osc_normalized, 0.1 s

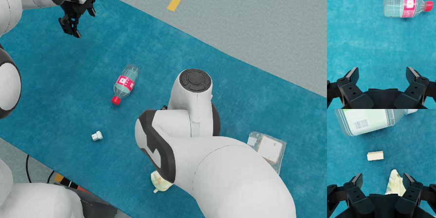R 362 18 109, -13 4 -99, -26 -97 0, 73. L 554 434 173, 0 -15 -99, -100 2 0, 85. Camera 127 -49 1023, 30 14 -94, 43 -91 0

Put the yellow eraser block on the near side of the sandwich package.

[0.042, 0.012, -0.013, 0.005, 0.017, 0.028, -0.72, 0.000, 0.000, 0.000, 0.000, 0.000, 0.000, -1.00]
